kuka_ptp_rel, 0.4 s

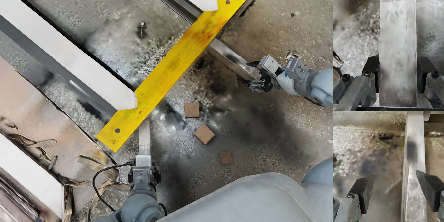R joints -81 28 1 82 42 5 -17, 343 -359 92, 56 40 -72, 55 -83 -3, 58. L joints 51 -53 57 -100 -64 13 -51, 230 36 44, 43 -19 -88, -40 -92 0, 33. Camera 130 13 1331, 17 -8 -98, -44 -90 0

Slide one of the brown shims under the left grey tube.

R: PTP_REL {A1 5.79, A2 5.08, A3 -3.42, A4 -8.51, A5 -6.67, A6 12.85, A7 -12.55}
R: GRIP(57.8)
L: GRIP(0.0)
